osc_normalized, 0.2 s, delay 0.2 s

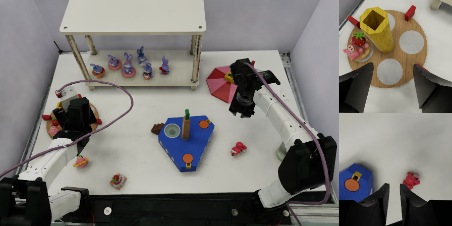R 313 -243 158, 38 -18 -91, -41 -91 1, 16. L 317 360 110, 74 49 -47, 53 -85 -4, 65. Camera -178 -6 942, 53 1 -85, 1 -100 -1

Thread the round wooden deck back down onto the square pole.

[0.000, 0.000, 0.000, 0.000, 0.000, 0.000, 0.62, -0.003, 0.004, -0.005, 0.001, 0.010, 0.009, -0.58]
